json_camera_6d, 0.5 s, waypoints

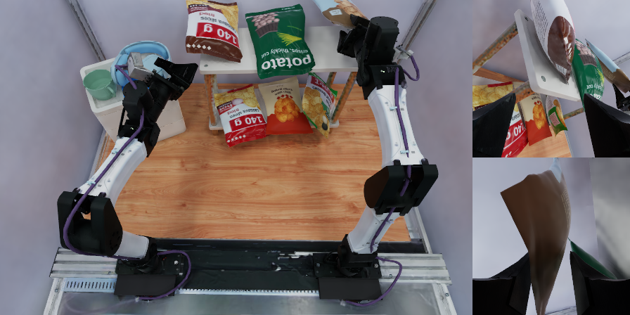R 313 -365 791, 15 -74 66, -28 60 75, 42. L -142 -244 816, 33 -86 38, 53 -17 -83, 82. Camera 953, -2 -51 -86
{"right": {"position": [0.313, -0.365, 0.791], "rotation": [0.947, 0.301, 0.116, -0.284, 0.603, 0.745], "gripper": 0.042}, "left": {"position": [-0.142, -0.244, 0.816], "rotation": [-0.782, -0.477, -0.402, 0.530, -0.166, -0.832], "gripper": 0.082}}

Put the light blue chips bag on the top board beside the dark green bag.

{"right": {"position": [0.313, -0.329, 0.824], "rotation": [0.948, 0.298, 0.116, -0.278, 0.587, 0.760], "gripper": 0.035}, "left": {"position": [-0.143, -0.249, 0.809], "rotation": [-0.786, -0.460, -0.414, 0.527, -0.147, -0.837], "gripper": 0.083}}
